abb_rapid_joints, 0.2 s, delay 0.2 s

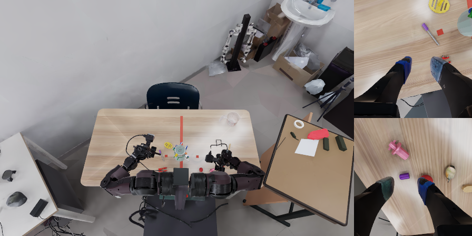R joints 32 64 -70 95 35 34 -38, 204 -237 68, 1 6 -100, 97 -23 0, 32. L joints -10 -60 21 120 -54 20 67, 261 192 186, 41 -11 -91, -27 -96 0, 26. Camera -195 22 1337, 51 1 -86, 2 -100 0
T_ROB_R: MoveAbsJ [32.1,64.0,-70.4,94.9,34.6,34.0,-38.0], vmax, fine, tool0;
T_ROB_R: g_MoveTo 31.7;
T_ROB_L: MoveAbsJ [-10.5,-59.6,21.1,120.0,-54.3,19.7,66.8], vmax, fine, tool0;
T_ROB_L: g_MoveTo 25.8;

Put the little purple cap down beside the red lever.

T_ROB_R: MoveAbsJ [30.8,66.3,-71.2,93.1,30.1,35.3,-32.4], vmax, fine, tool0;
T_ROB_R: g_MoveTo 32.9;
T_ROB_L: g_MoveTo 26.1;
